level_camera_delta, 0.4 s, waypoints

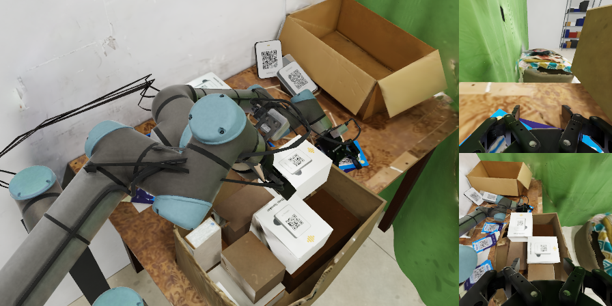R 87 694 518, 35 88 31, 65 1 -76, 88. L 410 1116 847, 54 55 -64, -76 0 -65, 83. Camera 1126, 0 76 65, 100 0 0

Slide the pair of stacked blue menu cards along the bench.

L475500525501499501499
